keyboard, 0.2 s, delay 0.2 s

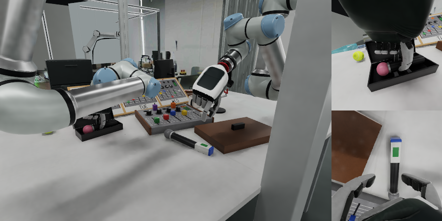R 172 250 688, -13 99 11, -66 0 -75, 47, tips 29 100 208, 30 160 208, 11 102 144, -14 105 142, -31 108 141. L -346 366 859, 0 100 1, -67 0 74, 29, tips -30 97 212, -32 141 212, -14 98 148, 10 103 143, 26 109 141. Camera 398, 0 31 95, 100 0 0

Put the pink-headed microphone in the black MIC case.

R> z7 L> a1 f1 s1 z12 index -1 4 1
